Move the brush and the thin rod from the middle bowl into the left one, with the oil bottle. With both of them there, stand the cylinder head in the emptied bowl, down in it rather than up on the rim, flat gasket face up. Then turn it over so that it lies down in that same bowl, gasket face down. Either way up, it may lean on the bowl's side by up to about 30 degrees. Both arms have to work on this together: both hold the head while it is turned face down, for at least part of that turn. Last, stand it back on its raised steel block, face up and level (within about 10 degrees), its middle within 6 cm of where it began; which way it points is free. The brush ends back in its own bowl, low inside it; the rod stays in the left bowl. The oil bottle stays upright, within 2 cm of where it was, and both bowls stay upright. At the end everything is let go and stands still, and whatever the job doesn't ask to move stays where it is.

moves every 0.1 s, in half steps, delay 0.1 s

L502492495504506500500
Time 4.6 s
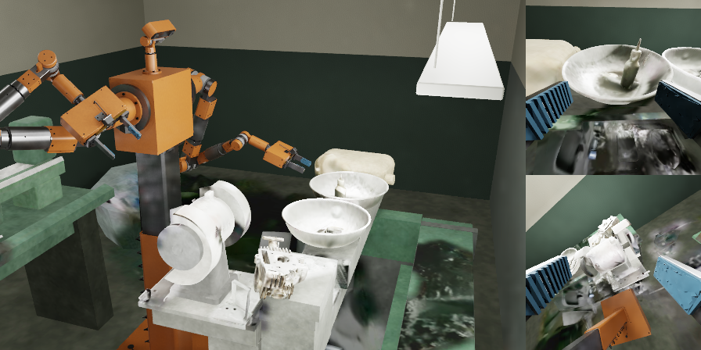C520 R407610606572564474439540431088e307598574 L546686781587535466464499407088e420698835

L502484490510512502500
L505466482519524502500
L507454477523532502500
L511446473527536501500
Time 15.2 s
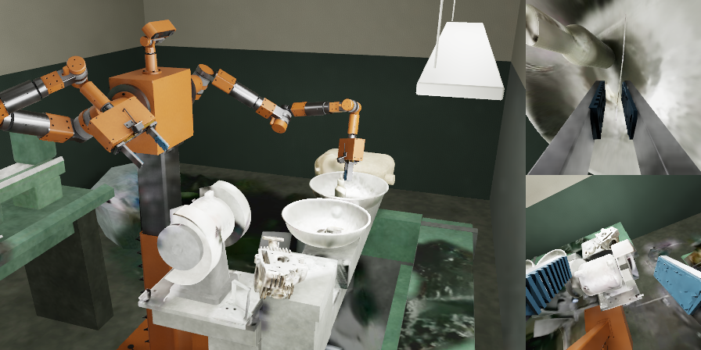C520 R431613591571563467444522420088e316578572 L586693768489594467472529591016e524638822

R600512444470502503500 L484406439487464519507
R605508446469506499500 L477428418485460520507
R608508453469512495500 L469460402486460522511
R613506458467516491500 L468482394486460522508e484538443
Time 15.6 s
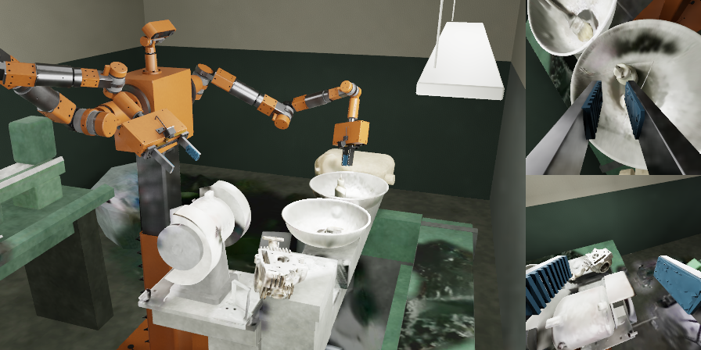C520 R453613578571551451440506420088e342548575 L582674754487588455443531576026e525635817

R624510468467524487500 L463496389486460522512e478550440
R630512476469532481500 L462500385484462523509
R631530500477540484500 L461502388485462525513
R623544513485548487500 L461500388485460525509
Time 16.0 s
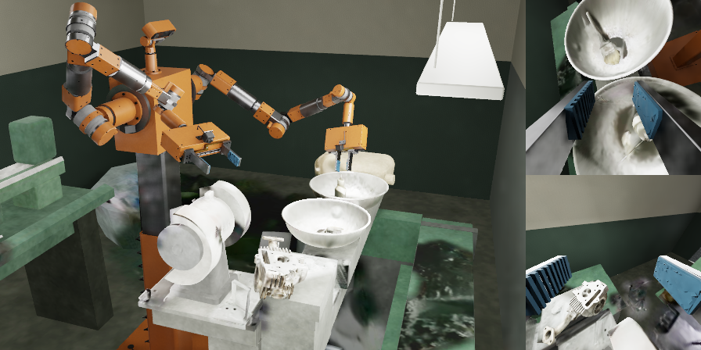C520 R479612570561528426423498436088e396537584 L575673730488581442418525552043e520644806

R610566537499550494500 L461500388484460523512
R593584551511552499500 L461502388486460522509
R572600563519548509500 L461508390487460524513
R556612571526546517500 L461514388485462525509
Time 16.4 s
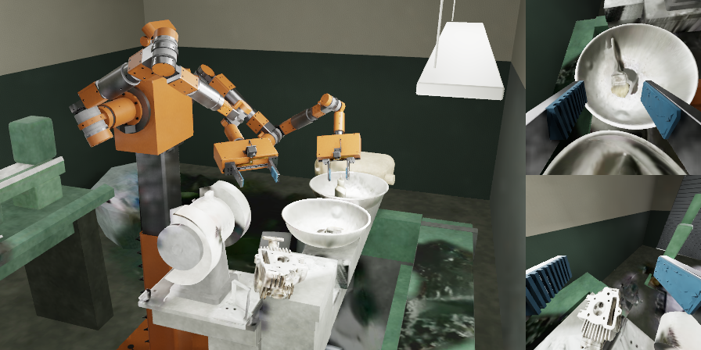C520 R500626577529528408404502471088e439554601 L568673707495572431403513521060e512655794

R540616572532540525500 L467548412489472519507
R530622574534534530500 L473576433493480512500
R521620572535530532500 L483588464497490508500
R514620573536528534500 L488586484
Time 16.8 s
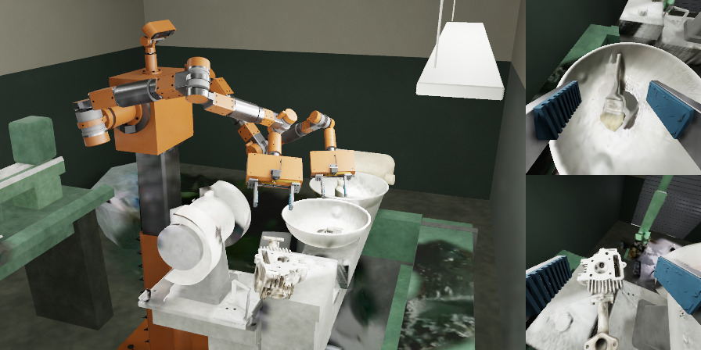C520 R508650591494551414401486498088e457575615 L563683690501567425400503501070e502664784

R510600559530522530500 L496566495
R506584550524516524500 L496546497
R502556532516510515500 L499522498
R500534520511504508500 L498506501
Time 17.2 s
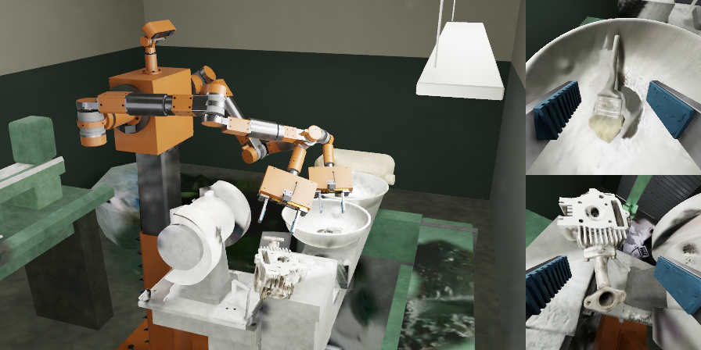C520 R510670602471563428407465507088e465594627 L562696688500567426400501501070e498668784

R500514509504502505500
R499502503
R501500502
hold
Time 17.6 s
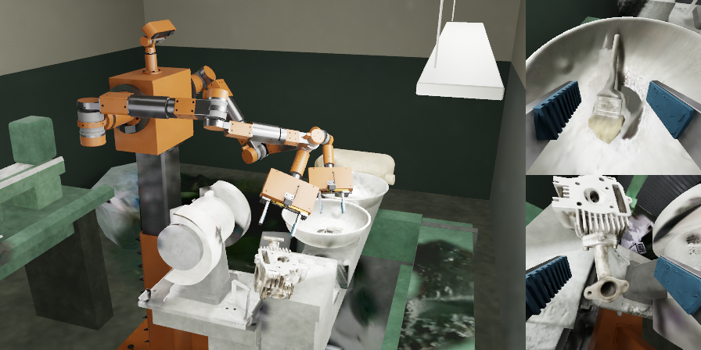C520 R510673604468565431408462508088e466597630 L562696688500567426400501501070e498668784

hold
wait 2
L499510489
L501520478499498498500
R501514497502498499500 L500536462500498500487
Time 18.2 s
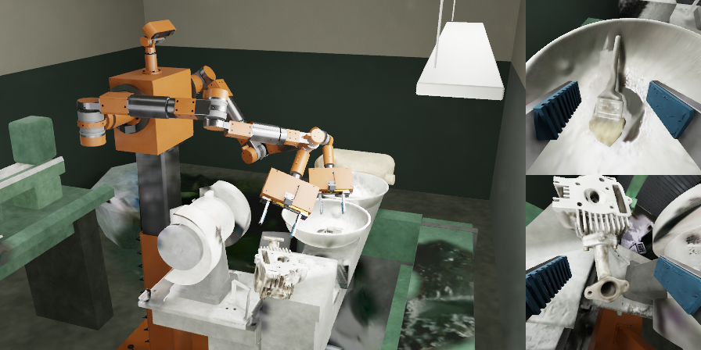C520 R510672604468565431408462508088e466597630 L562697687501566425400502500070e498668783

R501526493503496496500 L499548450502498499487
R501546484503494492500 L496554444502498499487
R501562478504492489500 L498550444500498500492
R492558468503496496493 L499538456
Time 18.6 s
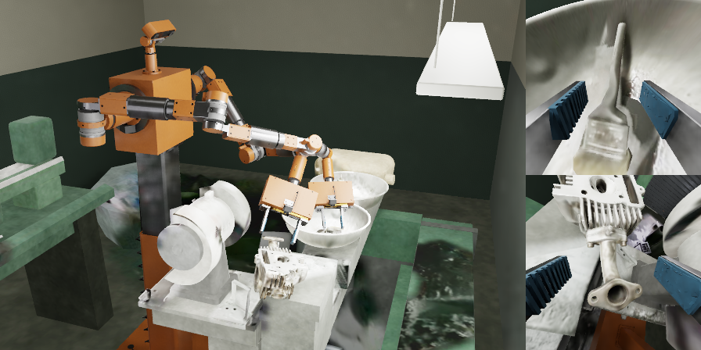C520 R511680602473567431406466503088e465599626 L562708677503567426400502498054e496666777

R486546460500500500493 L499526470
R487530468500500500489 L501516478
R490520478500500500491 L500514482
R495510489500502500495 L500506491
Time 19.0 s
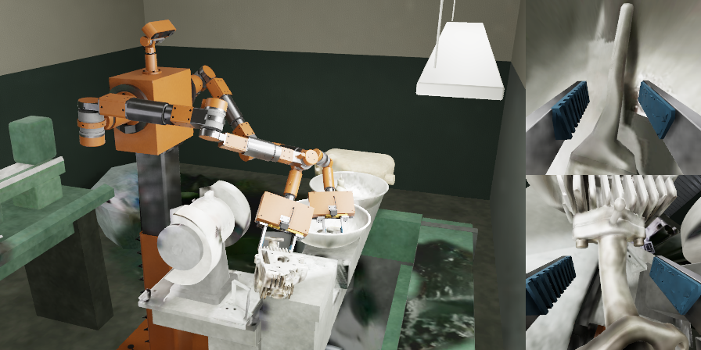C520 R508689596474568431406467502078e463602620 L562713670503567426400503498052e497663773

R498502496
hold
hold
hold
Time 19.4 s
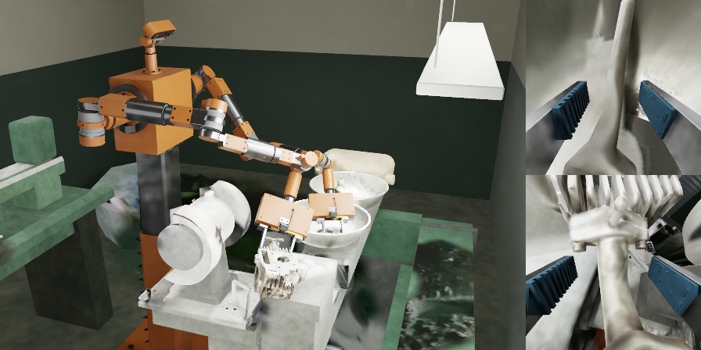C520 R508689595474568431406467503076e463602620 L562714670503567426400502498052e497662772

R500502500500500500460 L500500500500500500460
R500500500500500500460 L500500500500500500460
R500500500500500500460 L500500500500500500460
R500500500500500500460 L500500500500500500471
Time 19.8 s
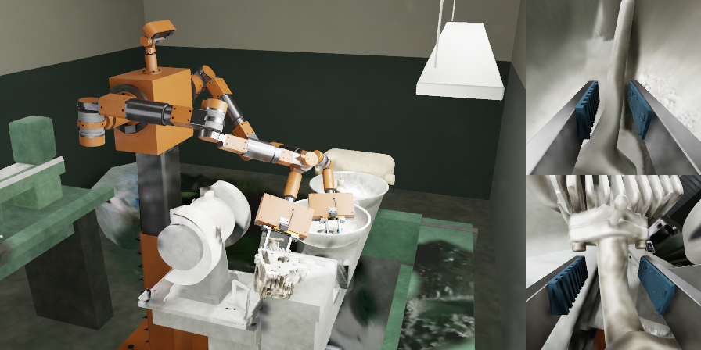C520 R508689595474568432406467502049e463603620 L562714670503567426400503498025e497662772

R500500500499500498460 L500500500500500500481
R500500500500500500460 L500500500500500500482
R499500498500500500460 L500500500500500500482
hold
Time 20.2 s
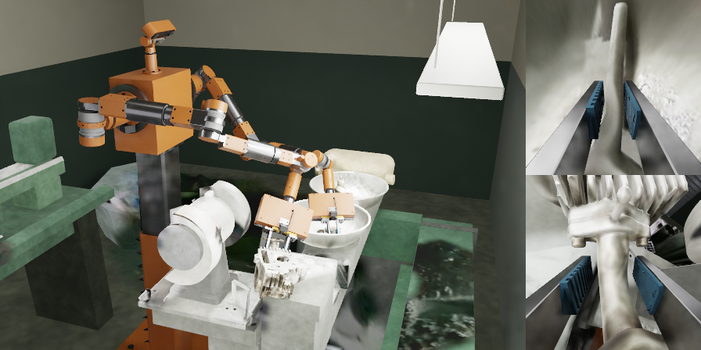C520 R508690595474569432406466502042e463603620 L562714670503567426400503498020e497662772

hold
hold
hold
L500484500
L500470500
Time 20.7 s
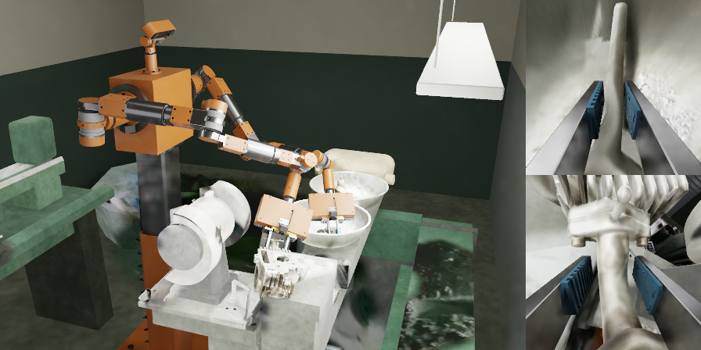C520 R508690595475569432406466501042e463603620 L562714670503567426400502498020e497662772

R502486499 L504440503
R503474496 L505416506
R513450505 L510392517502498499490
R526430512 L513378527
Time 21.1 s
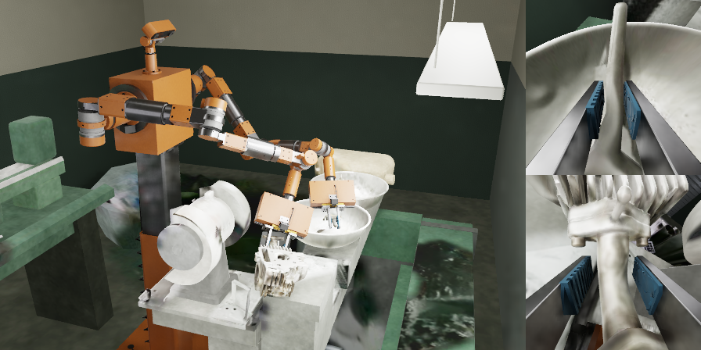C520 R508687596474569433406466500042e463600620 L562699671503568426400502498019e498661773

R534426539499494498490 L525386552502496499490
R535428561501484497490 L535402574503496501490
R526448583501468497490 L545440600504496500490
R518466595504458498490 L550468616504494500490
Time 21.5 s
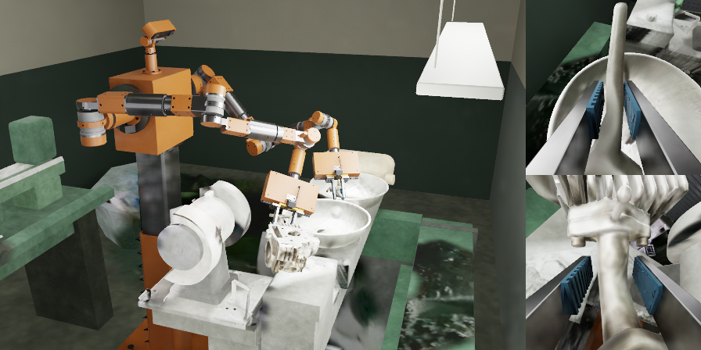C520 R515673605481570431406466491042e464592625 L567678684504569428400501496019e504657778

R515474597504454498490 L554490625505494502490
R513474593504452498490 L555498627505496502490
R514476591504454498490 L553500627504496500490
R517476587504454498490 L553500627504494500490
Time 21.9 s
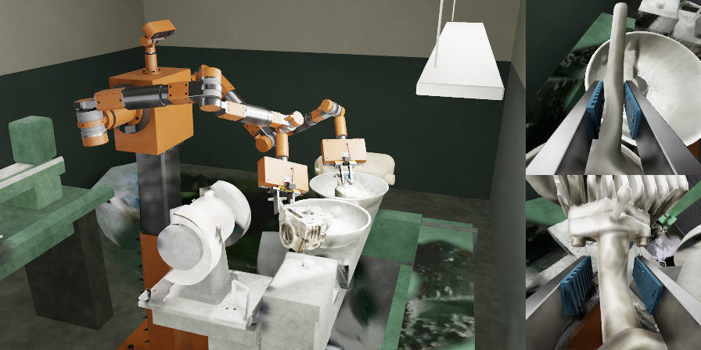C520 R517669626506573432415467458042e463581629 L578676710505572431400500493019e511656792

R516482585504454498490 L553500627504494500490
R514486586504454500490 L553498627504496500490
R510494588504454503490 L552510624505496502490
R510498586504456505490 L550518620505494502490
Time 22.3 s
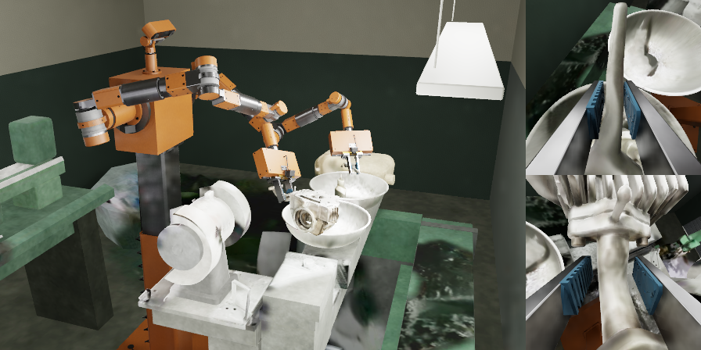C520 R520666645528575440435469431042e461574632 L589676736507574433401500490019e515654806

R507504585505456506490 L536550591
R507508585505458506490 L525580563
R508512582505460506490 L510600535
R509514584503458507490 L504602518
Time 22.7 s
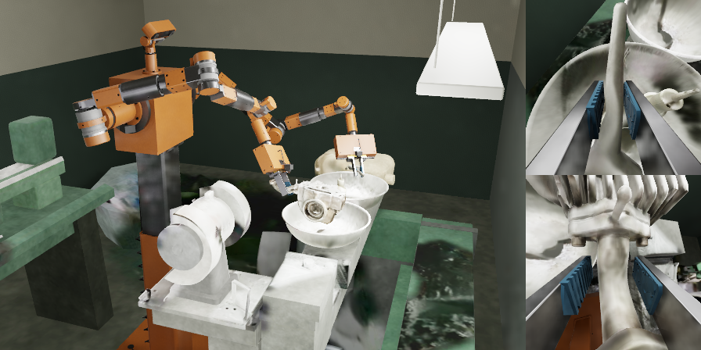C520 R522668664541579455463470412042e461572635 L596688753508575435401500488019e516653815

R511528575503462507490 L499596507
R513542565504466509490 L500588504
R508558545503478507490 L498564501
R506566526503486505490 L498544501
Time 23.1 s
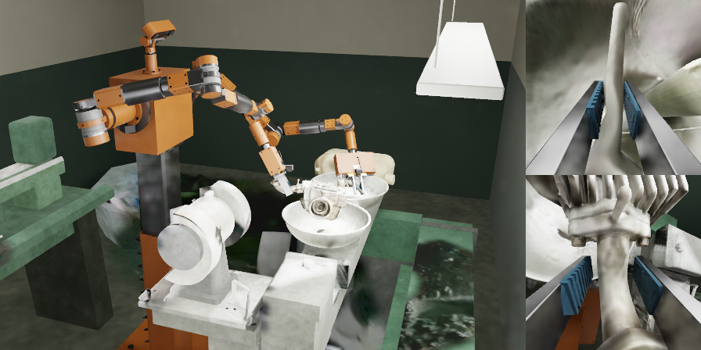C520 R524675678547583470490471405042e463576638 L597707755508575435401499487019e514657816

R503552516503492505490 L498532501
R502536510502494504490 L500524500
R503516505 L499514498500500500528
L498504501500500500528
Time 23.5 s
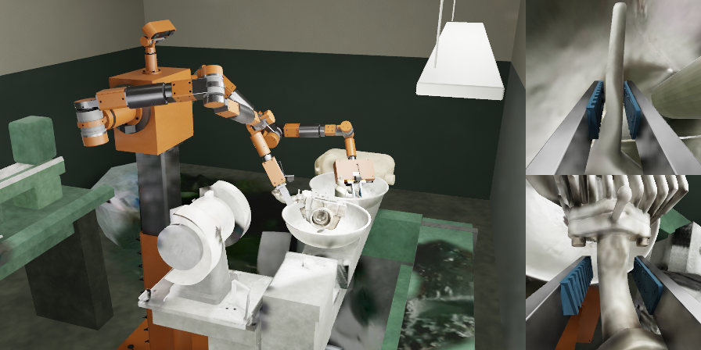C520 R524685682546585474498472404042e464582639 L596713755508575435401499487022e513658815

L500500500500500500522
L500500500500500500510
hold
hold
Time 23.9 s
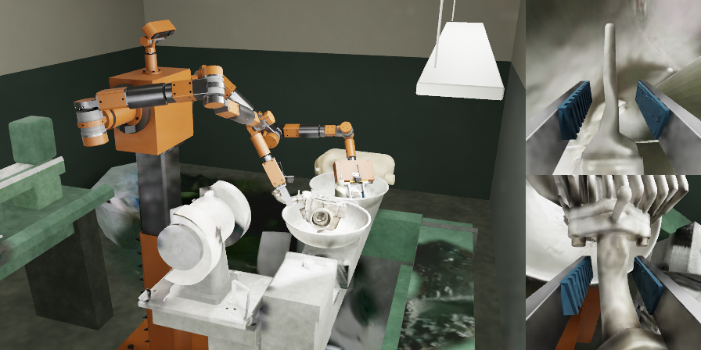C520 R524685682546585474498472404042e465583639 L596713755508575435401499487046e513658815

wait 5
R501514502 L499490507
R504526503 L498478514
R504542505 L499458525
R505552506 L497444532
R502546504 L495428527
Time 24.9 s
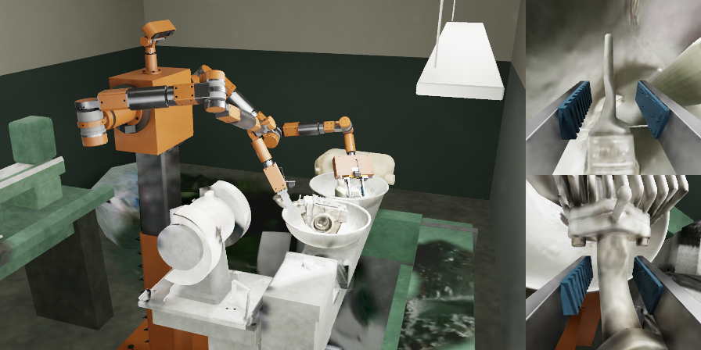C520 R526691682546585474497472404042e465586640 L596707758507575435401499488046e513658818

R499534503 L491418518
R500526500 L489410505500500500508
R497522499 L488404497500500500508
R497512499 L489406492499500498507
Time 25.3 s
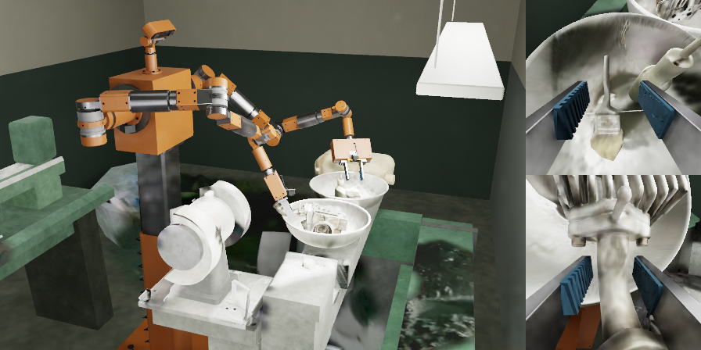C520 R526698682546585474497472404042e466591642 L593690761507576435401498488053e514657821

R500504500 L489414492
L491434495
L494452496
R498500501498500501540 L497478499
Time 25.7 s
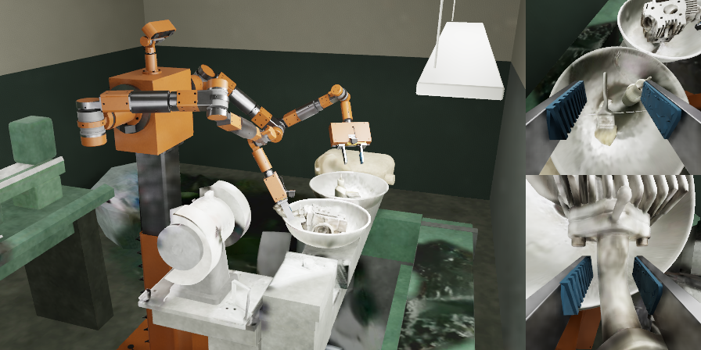C520 R526699682546585474497472404042e466592642 L591674760507575435401499488058e516653820

R498500501498500501540 L500494500
R500500500500500500534
R498502501500500500522
R498502501498498501510
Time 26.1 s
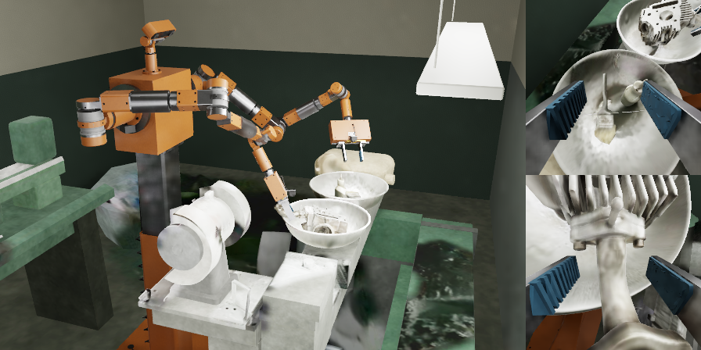C520 R527698682547584473496472404076e466592643 L590672760507575435401499488058e517652820

hold
hold
hold
R500502500507498501500
R501502502512494501500
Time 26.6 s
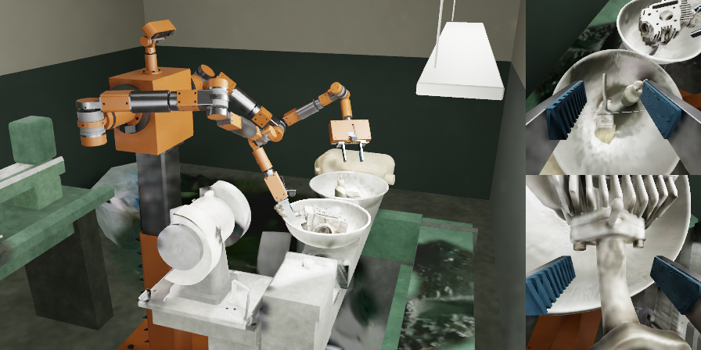C520 R527698683547585474497472404081e466592642 L590672760507575435401499488058e517652820

R501504497516492501500
R500506500521490503500
R500506496519492502500
R500504496514494502500
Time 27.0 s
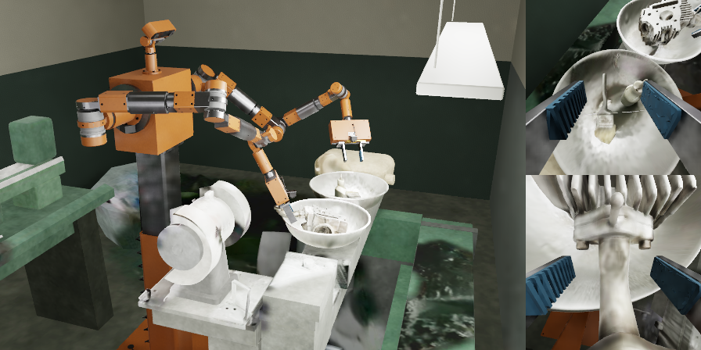C520 R527699683547588488503485401081e465592633 L590672760507575435401499488058e517652820

R498502496507496501500
hold
hold
hold
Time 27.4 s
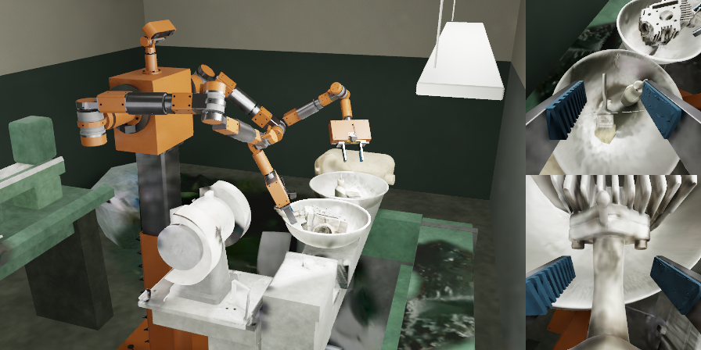C520 R527699682547588493505489401081e464592627 L590672760508575435401499488058e517652820

hold
R497502504500498500490
R495502504502498499490
R497502504502498499460
R498500501500500500460
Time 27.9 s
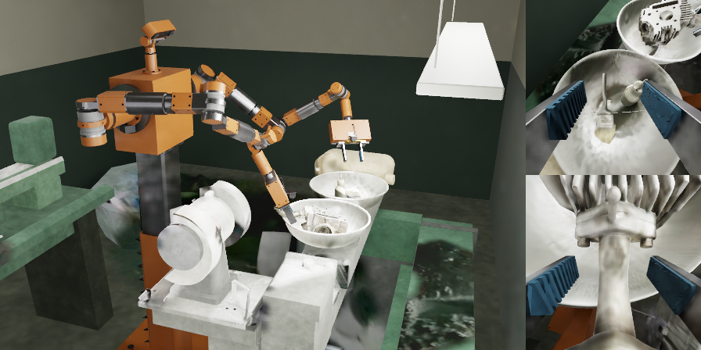C520 R526699683547588494506490401068e464592627 L590672760508575435401499488058e517652820

R500500500500500500460
R500500500500500500460
R500500500500500500460
R500500500500500500460
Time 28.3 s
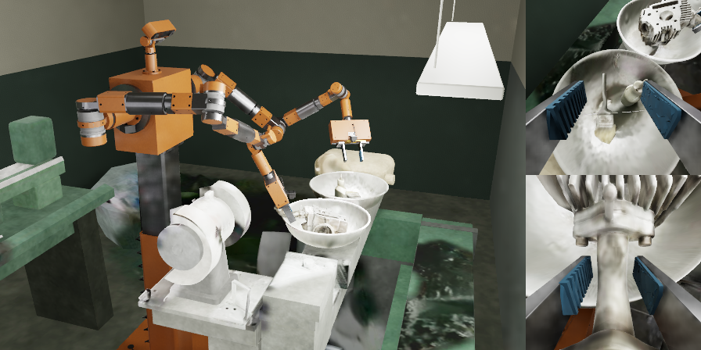C520 R526700683547588494506491401043e464592627 L590672760508575435401499488058e517652820

R500500500500500500460
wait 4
R504490500
R509476500
R507458501
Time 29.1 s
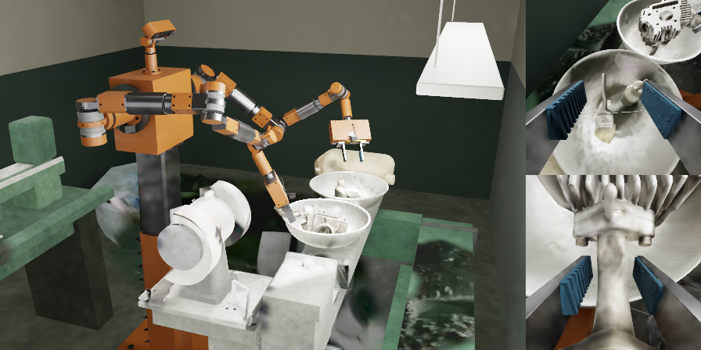C520 R526699683546589494506490401042e464591627 L590672760508575435401499488058e517652820

R505442502
R509432518521510501490 L491492485493500503505
R510430535537518504490 L480486467488502508505
R512434541545522506490 L470478446479504512508
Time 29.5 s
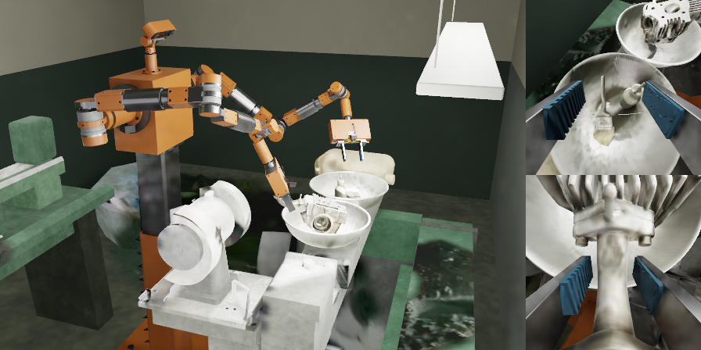C520 R526688686544590501502500400042e462586623 L589670758506573432401497488062e517653819

R514438544549524506490 L461472432472506515506
R514440544549524506490 L453466423467508520508
R513440542549524506490 L449464416466508521506
R513442542548526504490 L448462412466506521509
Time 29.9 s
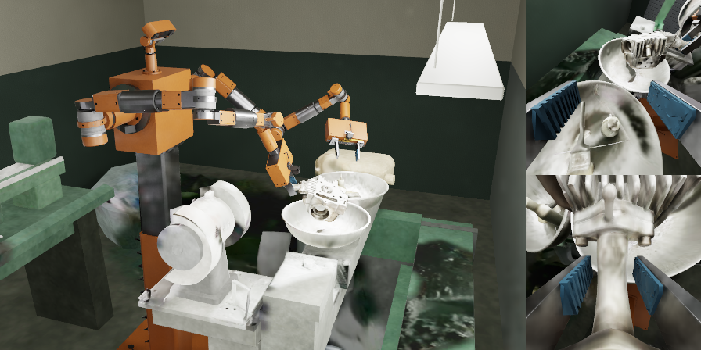C520 R528675696542587525483535408042e459586613 L580663743494557418402483495073e515655812

R512444541547526502490 L448464412464506521507
R512450534540520501490 L451466419467508520508
R511456528533516500490 L454470426471508518505
R508468521524512500490 L466476443476504516505
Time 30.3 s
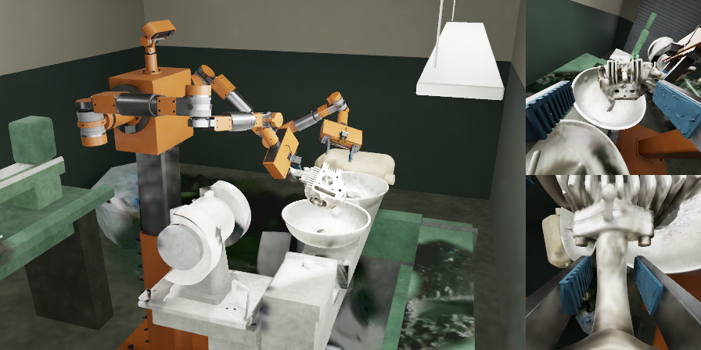C520 R531665704547577544465562429042e457589606 L570656726483533407405469506084e511659802

R505478515514506498490 L473484457483502510500
R503488507505502497490 L485492478491502504500
R502494504 L495500494
R501496502
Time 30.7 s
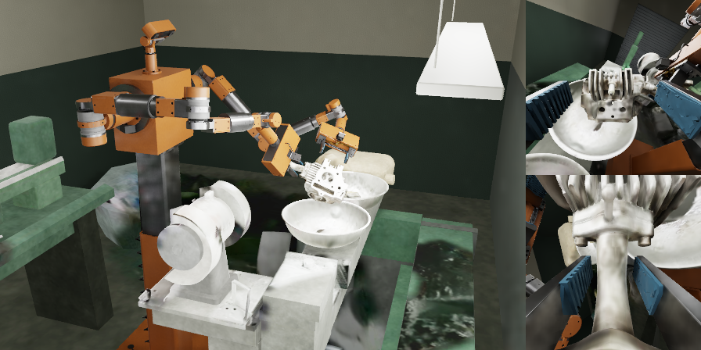C520 R532662706549573548461568438042e456590605 L565653718479522405408463512088e507662796

R501496502
R501496502
R503496501
R503496501
hold
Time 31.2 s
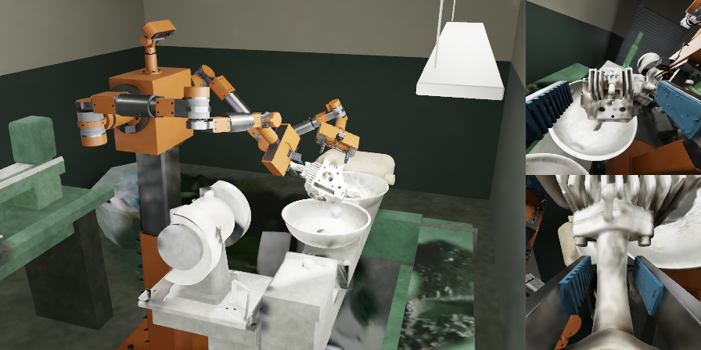C520 R532661706549572548462568437042e456590605 L565653718479522405408463512088e507662796

hold
hold
L499504487
L497508475501500502500
L493514457502502504500
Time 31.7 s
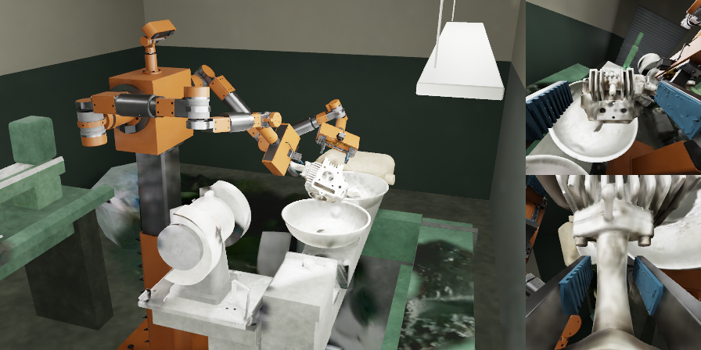C520 R532661706549572548462568437042e456590605 L565653717479522405408463512088e507662795

L491516443500502504500
L489514443
L490514450501502502500
L491510462
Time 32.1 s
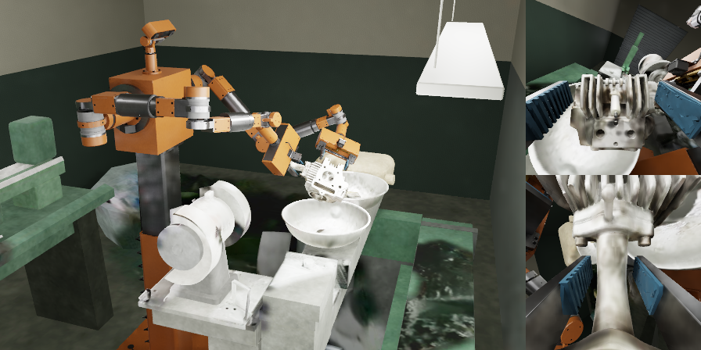C520 R532661706549572548462568437042e456590605 L563657706478522405409461512088e506661790

L492506473
L496504486498500501460
L498502496500500500460
L500500500500500500460
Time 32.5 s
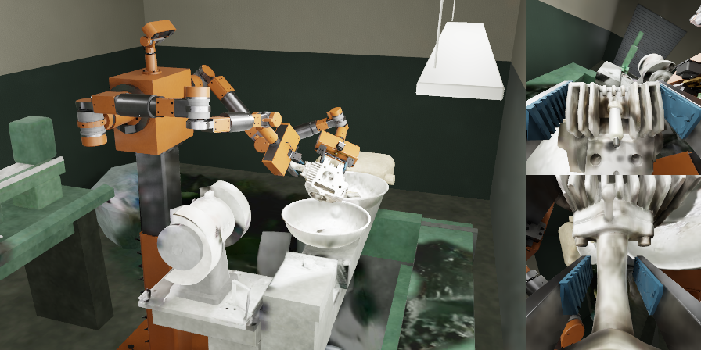C520 R532661706549572548462568437042e456590605 L562657701477521405409461513076e506661788

L500500500501500502460
L500500500501500502460
L500500500500500500460
hold
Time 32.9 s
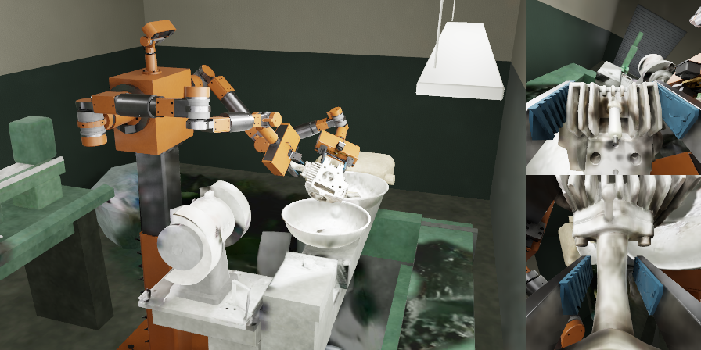C520 R532661706549572548462568437042e456590604 L562657701477521405409461513074e506660787

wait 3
R499502498506502499490 L500498496504502500490
R498504496511502499490 L501498493509502500490
R500506491519506498490 L499494485519504498490
R499508489528508498490 L499490478528508498490
R498510486530508499490 L500490476530508499490
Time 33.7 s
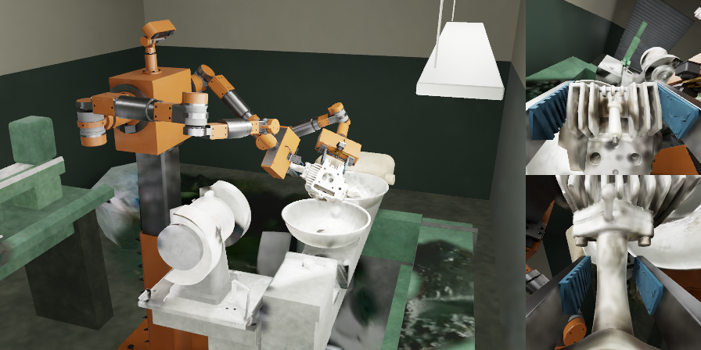C520 R532662705552566555462575446042e454595600 L562658699475532409409461511074e509656786

R499512483528510498490 L500488476528508498490
R499510487520508500490 L498490481520506500490
R498508490513504500490 L500492487514502502490
R497508495507504501540 L501494493506500504490
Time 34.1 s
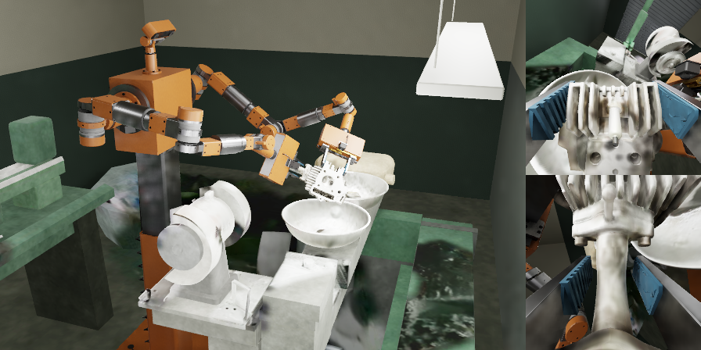C520 R532662704557553563462585463042e450602593 L562658695471549418408462510074e514645783

R500508496501502502540 L499494498
R499504498503502505538
R499504498504504505526 L502494499
R497506499504504505514 L502496499
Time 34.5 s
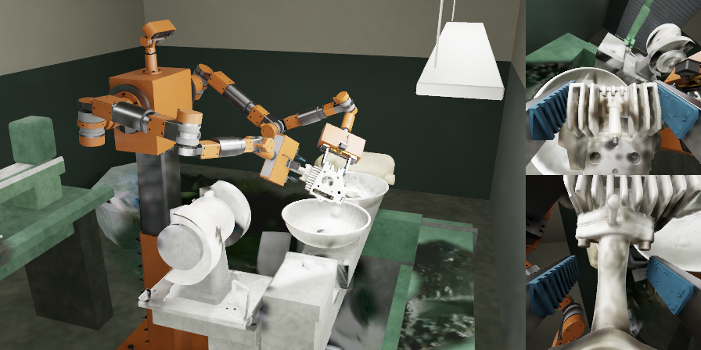C520 R533661703557552564465586462077e450604592 L562658695470551419409460509074e515643783

R497506499503504507500 L499496498
hold
hold
hold
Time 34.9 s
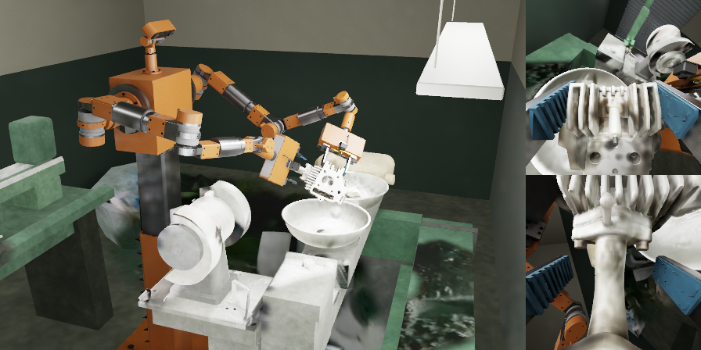C520 R533661703557552563463586464085e449603591 L562658695470550419409460509074e515643783

R490492489
R479482479
R465468459
R455456446
